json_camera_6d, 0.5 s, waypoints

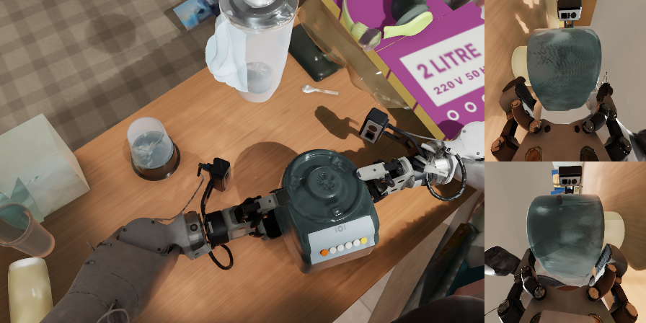R 186 51 805, -96 26 -13, 0 43 90, 118. L 77 80 789, 96 -26 13, 1 -43 -90, 120. Camera 847, 0 -43 -90
{"right": {"position": [0.186, 0.051, 0.805], "rotation": [-0.291, -0.864, 0.411, 0.000, 0.430, 0.903], "gripper": 0.118}, "left": {"position": [0.077, 0.080, 0.789], "rotation": [-0.296, -0.864, 0.408, 0.008, -0.430, -0.903], "gripper": 0.120}}

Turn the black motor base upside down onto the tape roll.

{"right": {"position": [0.184, 0.052, 0.804], "rotation": [-0.295, -0.863, 0.411, -0.004, 0.431, 0.902], "gripper": 0.078}, "left": {"position": [0.081, 0.078, 0.787], "rotation": [-0.301, -0.862, 0.408, 0.040, -0.439, -0.898], "gripper": 0.120}}
